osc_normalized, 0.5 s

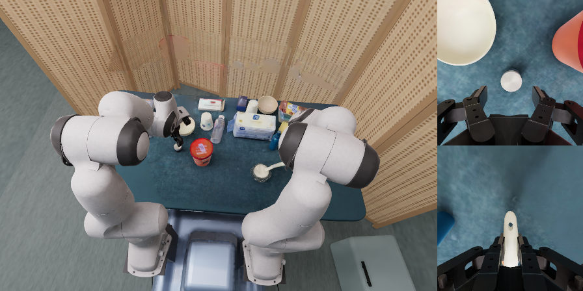R 384 -383 88, -12 32 -94, -93 -36 0, 16. L 460 196 97, 1 -2 -100, -77 -63 1, 62. Camera -160 -39 1131, 50 1 -86, 6 -100 2

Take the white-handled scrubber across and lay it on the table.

[0.004, -0.052, -0.137, 0.000, 0.000, 0.000, 0.99, -0.005, -0.001, -0.072, 0.024, 0.011, 0.025, -0.46]
